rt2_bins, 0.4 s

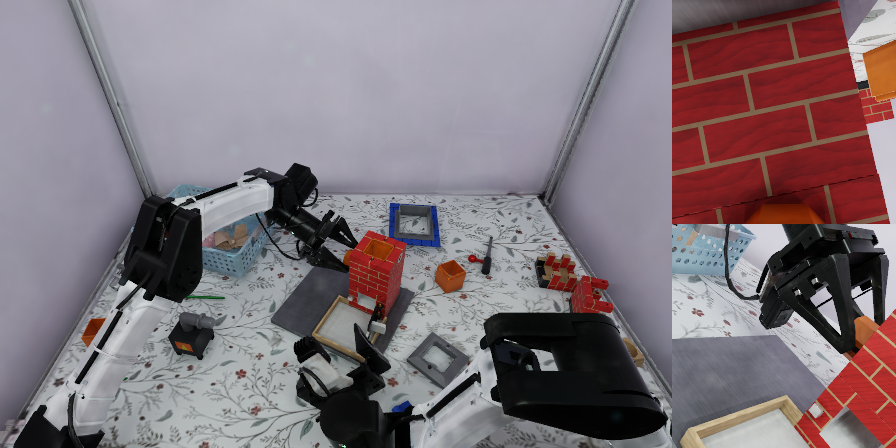R 191 26 98, 97 21 -7, 22 -81 55, 93. L 394 2 108, -33 -82 -46, 86 -46 22, 57. Camera -184 17 678, 77 1 -64, 1 -100 -1

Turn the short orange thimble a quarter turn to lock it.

0 128 128 128 128 128 128 0 128 128 129 128 129 126 184
